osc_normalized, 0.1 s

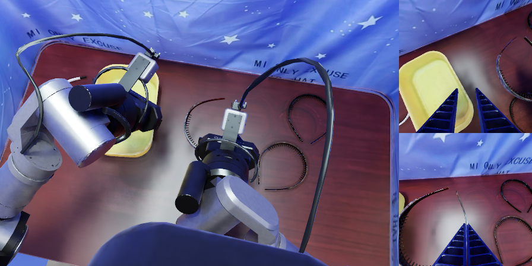R 401 -31 134, 76 -1 -65, -1 -100 0, 4. L 415 156 170, 53 -20 -82, -35 -94 0, 31. Camera 141 -9 878, 31 7 -95, 21 -98 0

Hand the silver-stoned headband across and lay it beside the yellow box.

[0.004, 0.007, 0.007, 0.000, -0.004, 0.012, 1.00, 0.012, -0.012, 0.011, -0.009, -0.009, -0.020, 0.39]
